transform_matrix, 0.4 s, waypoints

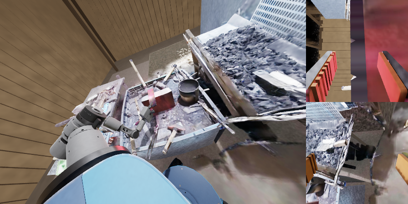R 430 -494 689, 78 2 -62, -40 -75 -53, 68. L 458 538 258, 97 26 -1, -1 0 -100, 35. Base. Head 47 58. Camera 251 40 833, 29 64 -71, 64 -68 -35
right matrix: 0.474 -0.401 0.784 0.430 -0.664 -0.747 0.020 -0.494 0.578 -0.530 -0.620 0.689; gripper: 0.068
left matrix: 0.258 -0.006 0.966 0.458 -0.966 0.001 0.259 0.538 -0.002 -1.000 -0.005 0.258; gripper: 0.035
base: 0.000 0.000 0.000
head: 0.820 1.011

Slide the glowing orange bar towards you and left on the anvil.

right matrix: 0.473 -0.401 0.784 0.430 -0.664 -0.747 0.019 -0.494 0.579 -0.530 -0.620 0.689
left matrix: 0.261 -0.009 0.965 0.454 -0.965 -0.010 0.261 0.537 0.007 -1.000 -0.011 0.258; gripper: 0.068
head: 0.817 1.010
